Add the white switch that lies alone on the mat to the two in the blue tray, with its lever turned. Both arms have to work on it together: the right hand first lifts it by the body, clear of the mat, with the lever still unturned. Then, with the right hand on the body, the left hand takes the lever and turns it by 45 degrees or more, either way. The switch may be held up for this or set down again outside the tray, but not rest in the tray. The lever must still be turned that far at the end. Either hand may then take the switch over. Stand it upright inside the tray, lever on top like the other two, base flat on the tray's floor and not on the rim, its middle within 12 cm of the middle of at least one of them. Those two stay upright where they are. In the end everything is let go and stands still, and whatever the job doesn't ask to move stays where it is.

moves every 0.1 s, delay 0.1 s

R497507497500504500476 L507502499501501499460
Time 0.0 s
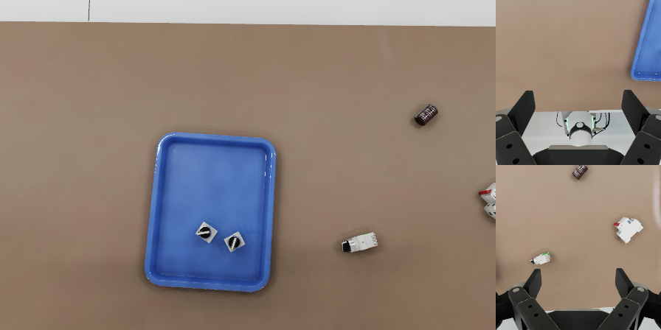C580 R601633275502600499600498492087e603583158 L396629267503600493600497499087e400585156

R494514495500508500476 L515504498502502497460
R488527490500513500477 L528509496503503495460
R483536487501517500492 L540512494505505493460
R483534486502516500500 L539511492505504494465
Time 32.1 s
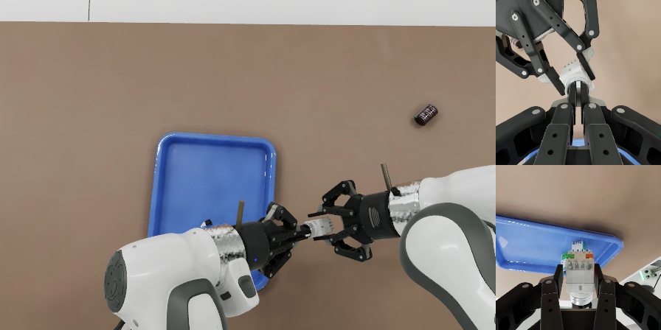C580 R535685255436576488519501402046e599583157 L528678252575565515486538409007e417588160

R496503494499498500512
R495503492 L499500502
R495503493 L499500502
R496503493
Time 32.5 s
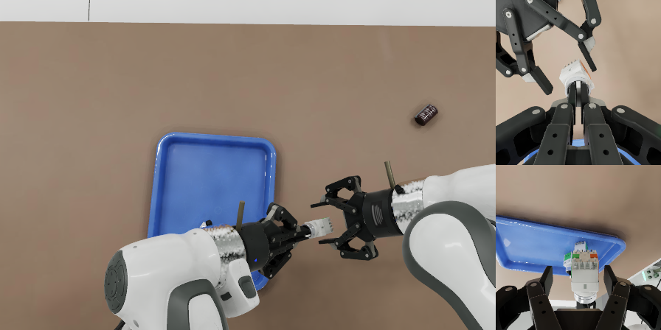C580 R535685256436576489519501402064e599583157 L528678252575565515486538409007e417588160

R497503494
R499502496
R501501497
R501500498
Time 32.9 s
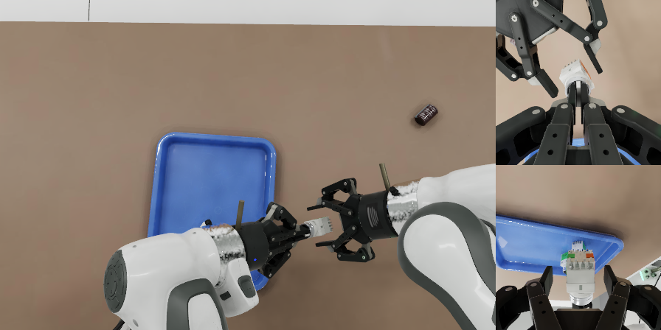C580 R534686255437576487520500402064e599583158 L528678252575565515485538409007e417588160

R504500499 L497497500
R507499500 L493494499
R512499502 L483491501498500504493
R516499503 L473488501498500508493
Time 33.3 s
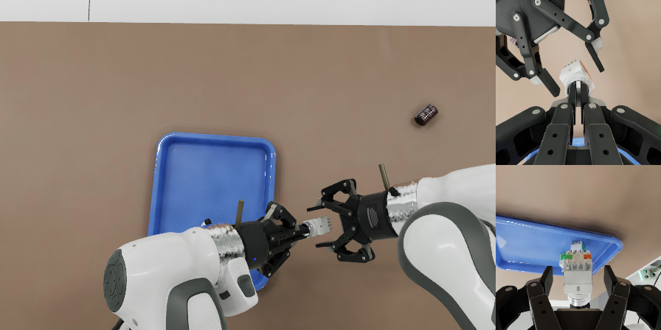C580 R534686255437576487520500402064e599583158 L527678253574565515484539409007e417588160

R521499504 L463492506496499514493
R524498504 L456497510495498518493
R525498505 L455505513494497521493
R525498505 L458511516494497523493
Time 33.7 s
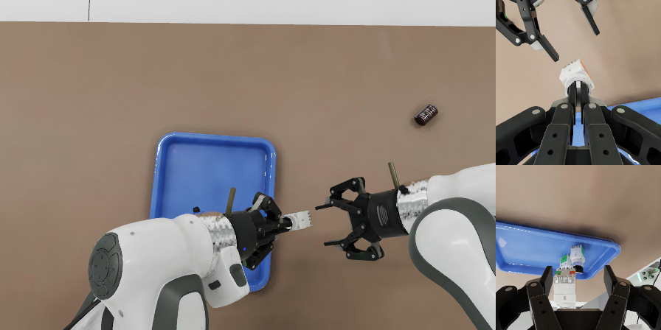C580 R539686255437576487520500402064e599583158 L518678256563577513477533408007e415587159

R523497505 L466515518494497523493
R522497505 L473517519494498522493
R521496505 L482521520494498522493
R520496505 L488526520494498522493
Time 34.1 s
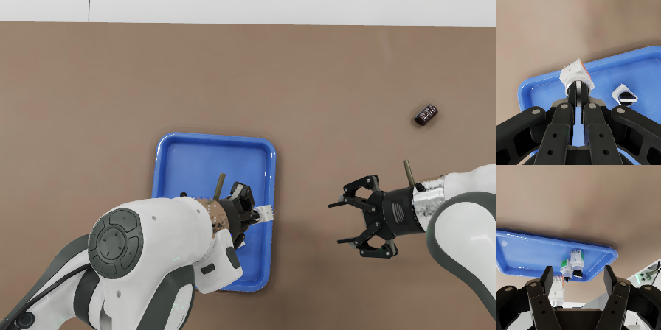C580 R545687256437576487520500402064e600583158 L504683260540591509471522407007e414587161

R519496505 L495529518494498522493
R518495506 L500529516494498522493
R517495506 L505528512494498520493
R516495506 L509526510495498518493
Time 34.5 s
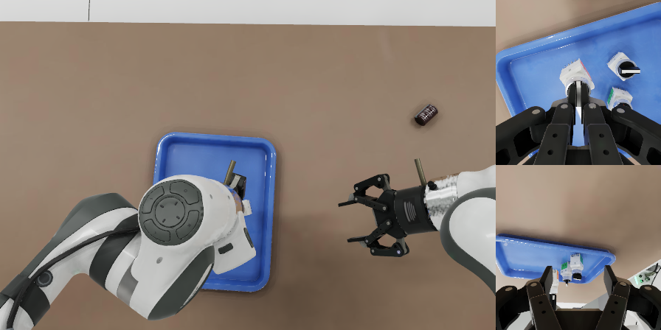C580 R549687257437576487520500402064e601583158 L498691263516599504468509406007e418591169

R515495506 L511524508497498513493
R513495506 L512521507498499509493
R511495506 L511514505499499505493
R510496505 L510511504500499503493
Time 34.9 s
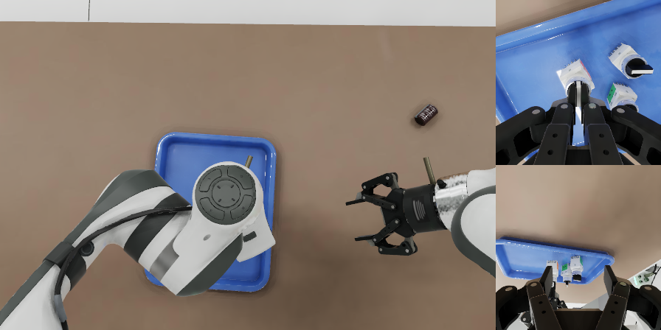C580 R553687257437576487520500402064e602583158 L498699264502600500467500406007e423595177

R509496505 L509508503
R509497505 L509507502
R509497505 L509507502
R509496506 L509508502
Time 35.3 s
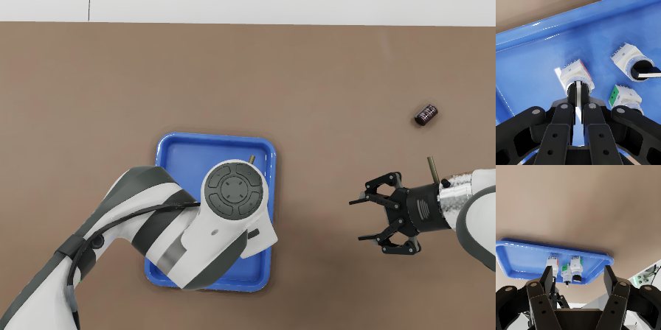C580 R554687258437576487520500402064e602583158 L498702265500600499467499406007e424596179

R508496505 L510507502
R508496506 L510507502
R508497505 L511507502
R507497505 L511506503
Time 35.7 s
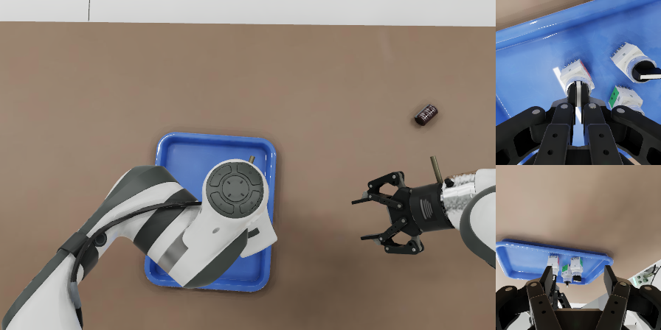C580 R555686258437576487520500402064e602583158 L497704264499600498467498406007e424597179

R506497505 L511504503
R505497505 L511503503
R505497505 L511503503
R504498505 L511503503
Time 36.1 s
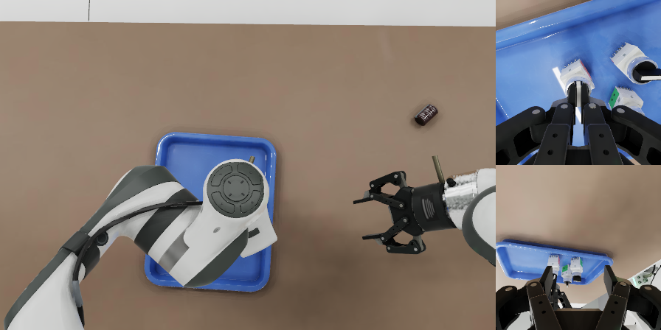C580 R556686258437576487520500402064e602583159 L497704264499600498467498406007e425597180

R503499504 L511503503
R501500502 L510503502
L507503502
L504503502
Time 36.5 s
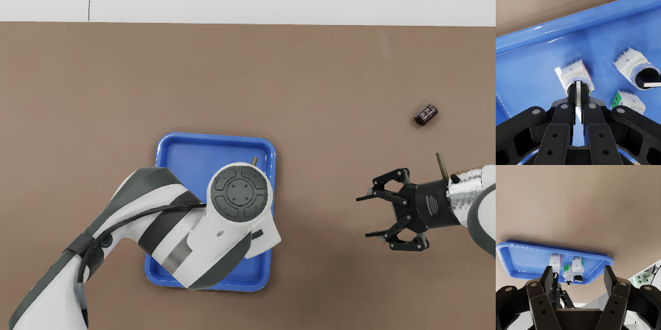C580 R557686259437576487520500402064e602583159 L499704265500600500468500405007e425597179

L502503502
L501503502
L501503502
L500503501
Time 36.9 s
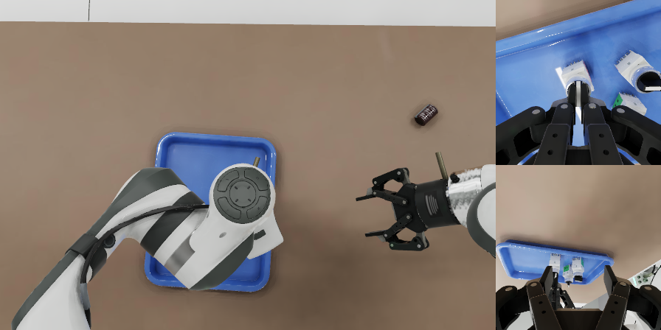C580 R557686259437576487520500402064e602583160 L500704265500600500468500405007e426597179

L500503501
L500503500
L500502500499500500529
L500502500499500500529
L500502500499500500529
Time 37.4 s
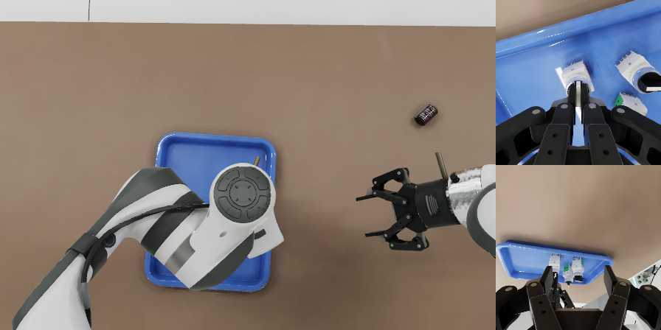C580 R557686259437576487520500402064e602583160 L500705265500600501468500405012e426598180

L499501500499500500518
L498493498499500500506
L498485498
L495469497
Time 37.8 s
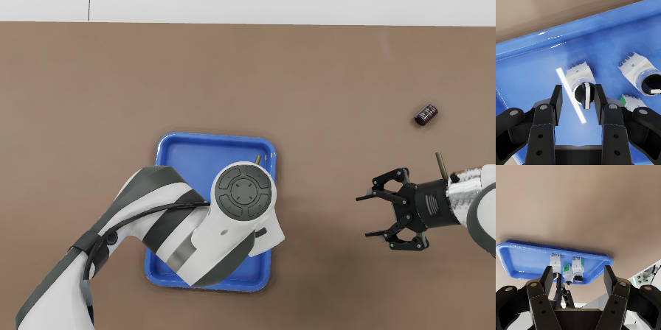C580 R557686259437576487520500402064e602583160 L501705266500600501468501405036e426598180

L493453496
L480440492
L467432488
L456439484
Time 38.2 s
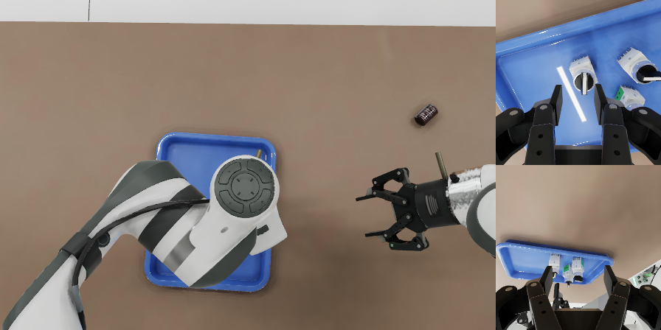C580 R557686259437576487520500402064e602583160 L500696267500600501469501405036e425596178

L450449480
L457465478497501499500
L457474475497502498500
L461479474497502498500
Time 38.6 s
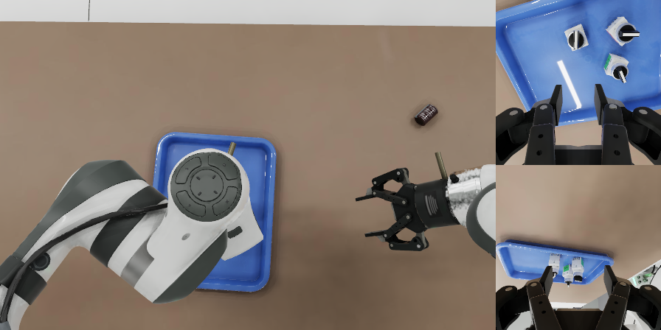C580 R557686259437576487520500402064e602583159 L489682267498600503470502405036e419591171

L467482476497502498500
L469482476497502498500
L472482477497502498500
L474484477496502498500
